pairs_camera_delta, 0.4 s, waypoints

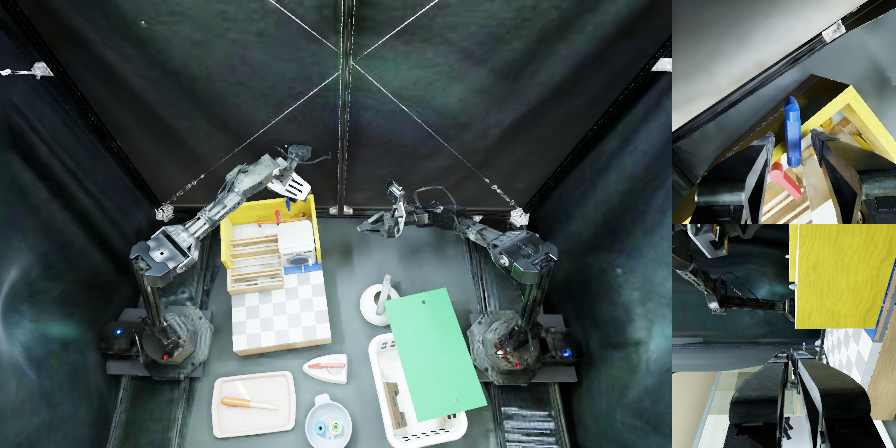R 71 11 1139, -99 13 -8, -2 42 91, 0. L -128 -82 1182, 14 22 97, 86 46 -23, 28. Camera 1244, 0 -44 -90

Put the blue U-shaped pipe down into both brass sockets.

R: position x=+0 y=+0 z=+0 rotation rx=-0.1 ry=+0.0 rz=+0.0 | L: position x=+0 y=+1 z=+0 rotation rx=+0.0 ry=-0.1 rz=+0.1 grip=-28
